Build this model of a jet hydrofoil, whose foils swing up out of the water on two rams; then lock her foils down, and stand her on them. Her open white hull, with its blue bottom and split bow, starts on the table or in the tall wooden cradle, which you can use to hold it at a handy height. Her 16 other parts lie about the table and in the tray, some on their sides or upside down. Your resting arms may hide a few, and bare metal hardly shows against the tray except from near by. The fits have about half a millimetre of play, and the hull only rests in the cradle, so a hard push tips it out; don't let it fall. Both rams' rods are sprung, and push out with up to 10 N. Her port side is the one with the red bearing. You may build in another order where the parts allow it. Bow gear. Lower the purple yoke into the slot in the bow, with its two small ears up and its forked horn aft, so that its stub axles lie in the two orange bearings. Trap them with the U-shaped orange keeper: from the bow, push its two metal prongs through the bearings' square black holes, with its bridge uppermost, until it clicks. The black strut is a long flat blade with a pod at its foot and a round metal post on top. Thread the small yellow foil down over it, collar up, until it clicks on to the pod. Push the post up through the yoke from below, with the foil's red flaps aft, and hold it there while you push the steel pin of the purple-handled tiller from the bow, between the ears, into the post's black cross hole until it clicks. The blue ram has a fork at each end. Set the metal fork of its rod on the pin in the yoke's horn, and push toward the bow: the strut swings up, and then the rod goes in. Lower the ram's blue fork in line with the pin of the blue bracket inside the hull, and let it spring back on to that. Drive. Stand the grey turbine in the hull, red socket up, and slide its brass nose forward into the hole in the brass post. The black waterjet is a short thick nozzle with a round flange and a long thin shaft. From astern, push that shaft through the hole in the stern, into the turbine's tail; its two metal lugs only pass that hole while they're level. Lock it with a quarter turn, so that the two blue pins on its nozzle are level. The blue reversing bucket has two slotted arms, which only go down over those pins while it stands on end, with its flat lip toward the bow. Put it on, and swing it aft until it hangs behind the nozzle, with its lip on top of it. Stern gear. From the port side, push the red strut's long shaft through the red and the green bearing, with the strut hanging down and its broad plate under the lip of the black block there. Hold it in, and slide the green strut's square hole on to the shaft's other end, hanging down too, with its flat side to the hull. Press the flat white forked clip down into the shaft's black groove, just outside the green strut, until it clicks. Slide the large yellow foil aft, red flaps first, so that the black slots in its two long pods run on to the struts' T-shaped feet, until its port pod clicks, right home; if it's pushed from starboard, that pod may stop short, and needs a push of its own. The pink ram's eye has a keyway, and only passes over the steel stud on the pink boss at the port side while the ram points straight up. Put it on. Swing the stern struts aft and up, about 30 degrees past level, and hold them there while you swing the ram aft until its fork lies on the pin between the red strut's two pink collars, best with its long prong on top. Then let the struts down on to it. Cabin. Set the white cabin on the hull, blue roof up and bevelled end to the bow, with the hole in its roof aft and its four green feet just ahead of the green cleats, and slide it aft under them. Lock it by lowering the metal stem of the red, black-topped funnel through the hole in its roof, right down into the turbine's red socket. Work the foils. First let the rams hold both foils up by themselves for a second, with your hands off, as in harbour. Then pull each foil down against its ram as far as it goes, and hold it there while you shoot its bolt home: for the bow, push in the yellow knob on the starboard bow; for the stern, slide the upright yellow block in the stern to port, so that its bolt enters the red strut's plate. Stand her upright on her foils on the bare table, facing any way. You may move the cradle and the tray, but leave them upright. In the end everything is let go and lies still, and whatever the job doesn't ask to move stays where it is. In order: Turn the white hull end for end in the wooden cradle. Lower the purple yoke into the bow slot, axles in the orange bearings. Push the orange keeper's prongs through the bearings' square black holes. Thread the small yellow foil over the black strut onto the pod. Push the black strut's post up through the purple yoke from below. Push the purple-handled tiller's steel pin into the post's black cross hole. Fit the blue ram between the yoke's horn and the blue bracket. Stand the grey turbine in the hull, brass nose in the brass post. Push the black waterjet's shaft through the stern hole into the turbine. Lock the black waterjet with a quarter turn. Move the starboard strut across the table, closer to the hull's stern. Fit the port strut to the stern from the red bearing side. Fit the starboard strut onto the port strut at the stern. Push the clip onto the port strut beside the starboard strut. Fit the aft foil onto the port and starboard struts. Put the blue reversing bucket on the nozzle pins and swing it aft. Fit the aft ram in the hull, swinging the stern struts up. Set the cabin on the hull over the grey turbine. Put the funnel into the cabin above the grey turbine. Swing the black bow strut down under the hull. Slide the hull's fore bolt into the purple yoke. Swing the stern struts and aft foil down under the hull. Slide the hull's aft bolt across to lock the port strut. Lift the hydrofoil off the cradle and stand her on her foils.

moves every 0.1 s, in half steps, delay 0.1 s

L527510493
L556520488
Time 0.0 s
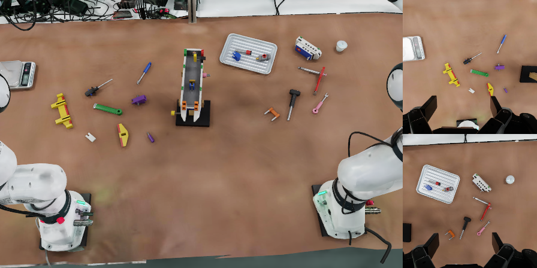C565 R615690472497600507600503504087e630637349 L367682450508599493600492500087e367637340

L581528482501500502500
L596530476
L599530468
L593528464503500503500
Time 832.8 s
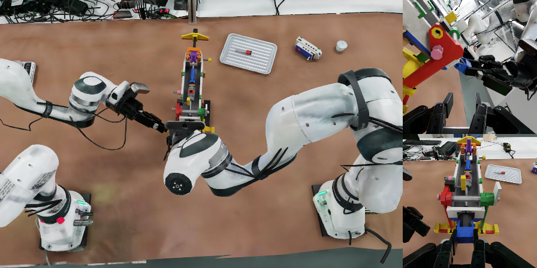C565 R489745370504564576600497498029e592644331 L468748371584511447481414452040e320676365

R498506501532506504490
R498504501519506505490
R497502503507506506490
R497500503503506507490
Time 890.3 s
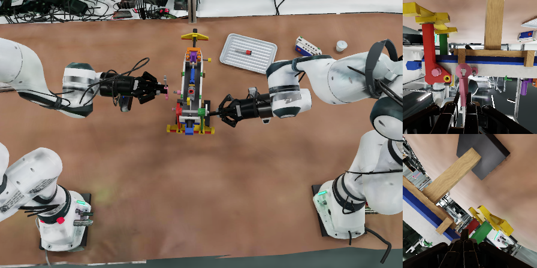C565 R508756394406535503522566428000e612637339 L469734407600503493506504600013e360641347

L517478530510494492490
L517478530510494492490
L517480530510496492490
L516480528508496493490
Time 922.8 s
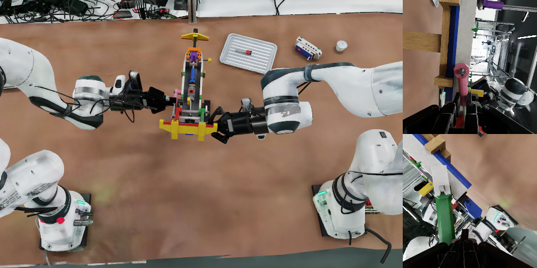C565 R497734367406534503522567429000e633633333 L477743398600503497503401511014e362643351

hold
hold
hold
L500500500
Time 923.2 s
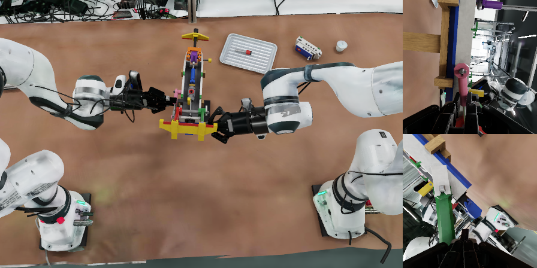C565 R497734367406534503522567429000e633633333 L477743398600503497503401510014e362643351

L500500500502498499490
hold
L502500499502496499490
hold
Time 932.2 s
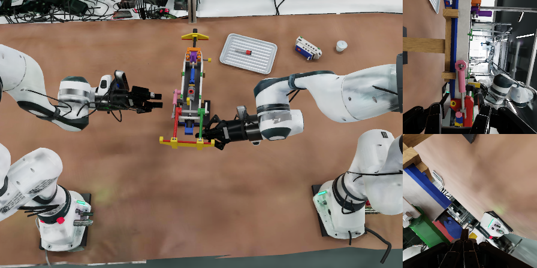C565 R495746366407535503524568430000e621634333 L464741398600503498503400507049e364639343

R514438498496506502500
R514452497496504502500
R514458497496504500500
R514464498
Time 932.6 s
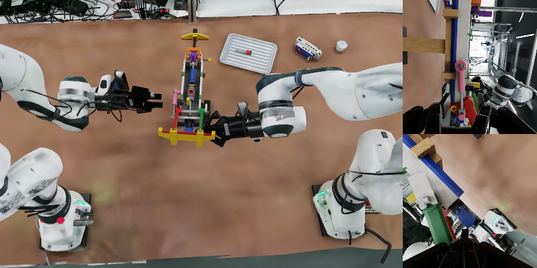C565 R495740367406534504522568430000e626633332 L464741398600503498503400507049e363639343

R514466498
R514466498
R515464500
R515468500
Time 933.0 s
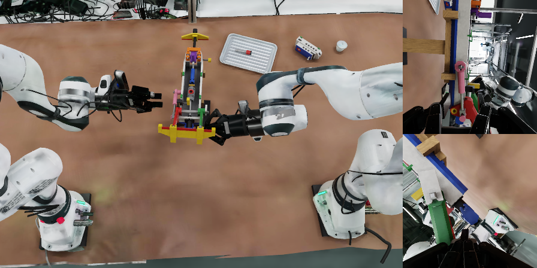C565 R495737367406535504522568430000e628633332 L464741399600502499502400507049e364639343

R515468500
R515470500
R517474500
R516478498
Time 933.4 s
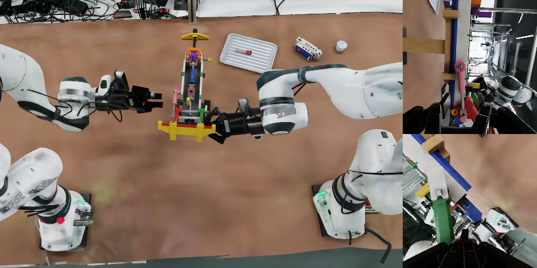C565 R495736368406535504522568430000e629633332 L464741398600502499502400507049e364639343

R516480498
R516482498
R516482498
R516482498
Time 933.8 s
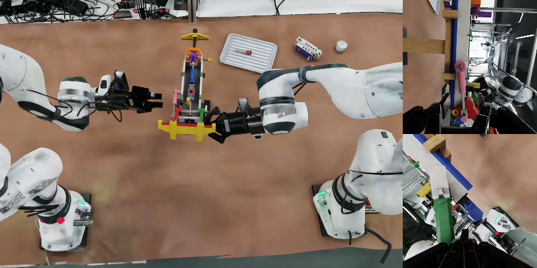C565 R495735368406535504522568430000e630633332 L464741398600503499503400506049e364639343

R516482498
R514484497
R513488495
R510496492
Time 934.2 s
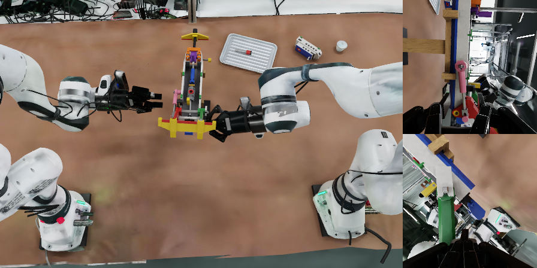C565 R496733369406535505521567429000e632633332 L464741398600503499503400506049e364639343

R507504491
R506508489
R506510489
R506510489
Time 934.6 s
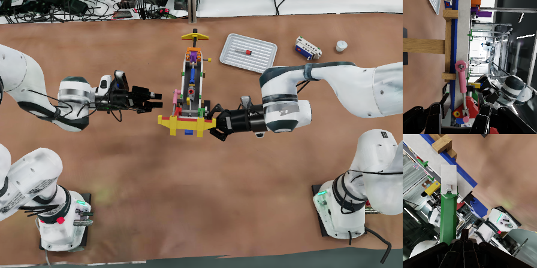C565 R496732369406535505521567429000e633633332 L464741398600503499503400506049e364639343

R506510489
R506510489
R506510489
R505508491
R502504495
hold
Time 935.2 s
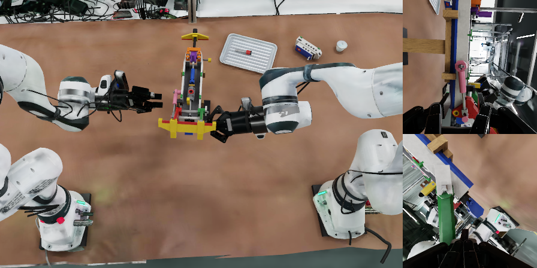C565 R497733367407536505522566429000e633633332 L464741398600503499503400506049e364639343

hold
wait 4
R500502500
R501506497
R500512496
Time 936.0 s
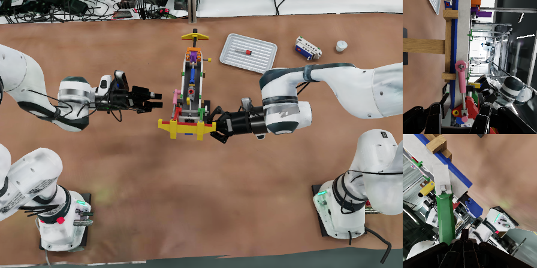C565 R497733367407536504522566429000e633633332 L464741398600503499503400506049e364639343

R500516496
R498518496
R497522497
R496524500
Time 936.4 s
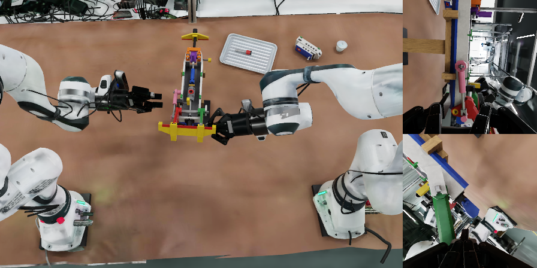C565 R498735366407536503523566428000e633633332 L464741398600503499503400506049e364639343

R494528502
R493532505
R490538506
R489544511
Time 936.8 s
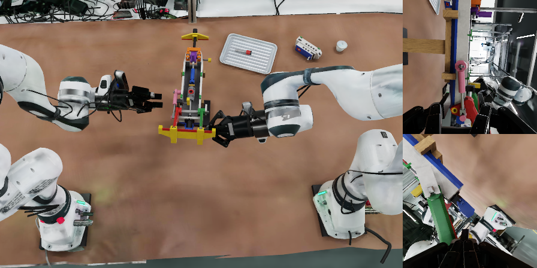C565 R498736364406535502523565427000e633633332 L464741398600503499503400506049e364639343

R488552513
R488558518506502500500
R488562522506504500500
R488562529506504500500
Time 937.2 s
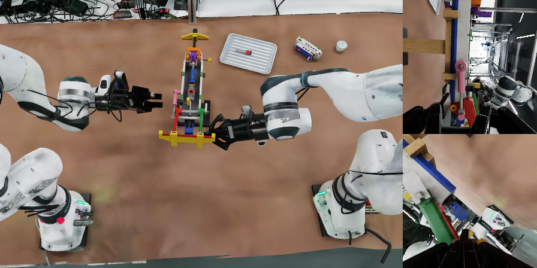C565 R498740363406535501523564427000e630633332 L464741398600503499503400506049e364639343

R489560532506504500500
R490554534507504501500
R490544534507504501500
R492538533509504501500
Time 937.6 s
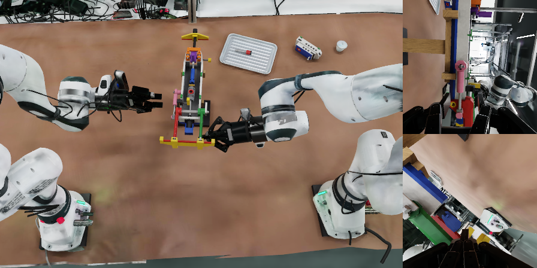C565 R498746364406535501523564426000e625634332 L464741398600503499503400506049e364639343

R492534533509504501500
R492534533509504501500
R493534535509504501500
R493538535508504499500
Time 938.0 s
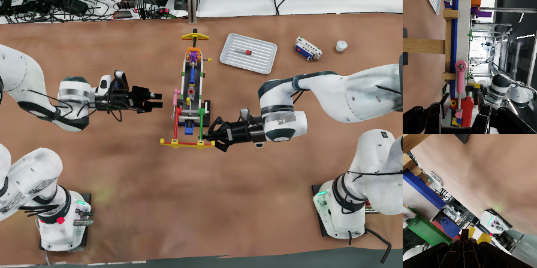C565 R498748365406534501522564427000e622634333 L464741398600503499503400506049e364639343

R493536531508504499500
R492532527508504499500
R491528525508504499500
R491526525508504499500
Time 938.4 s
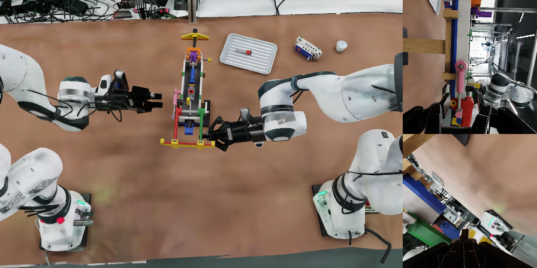C565 R498749366406534502522564427000e621634333 L464741398600503499503400506049e364639343

R491526525508504499500
R491526525508504499500
R491526525508504499500
R491526525508504499500
R491526525508504499500
R492526523506504498500
R493524516
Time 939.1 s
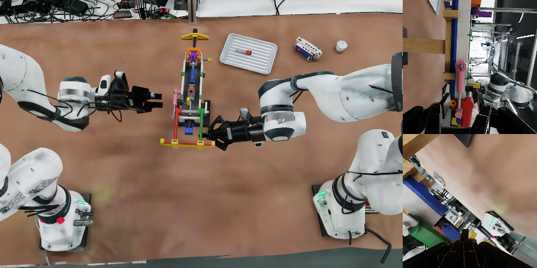C565 R498750368406534503521566428000e619634333 L464741398600503499503400506049e364639343

R494516507
R496508500
R497502497
hold
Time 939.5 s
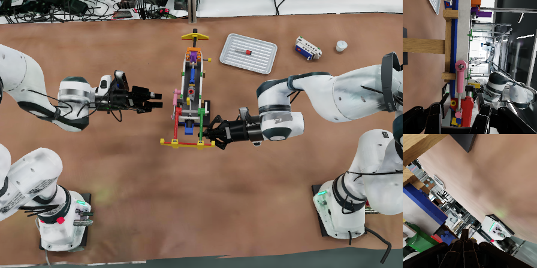C565 R497753370406534504521566428000e616635334 L464741398600503499503400506049e364639343

R498500496
R498502496
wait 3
R527492498
R558482498501498497500
R586474499
R579470494
R588466505505492496500
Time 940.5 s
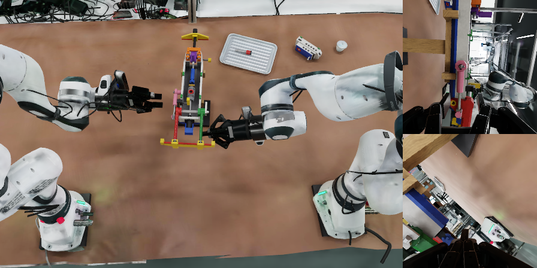C565 R501753371407536505522566428000e619635334 L464742398600503499503400506049e364639343

R592470519510486492500
R598476534513482488500
R597484547514482486500
R592490551513482484500
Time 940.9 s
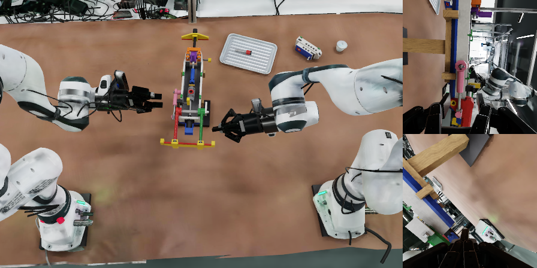C565 R512752376409540502530570435000e628634334 L464742398600503499503400506049e364639343

R588496551512482482500
R583498550514482481500
R580500554513482479500
R577498557514482481500
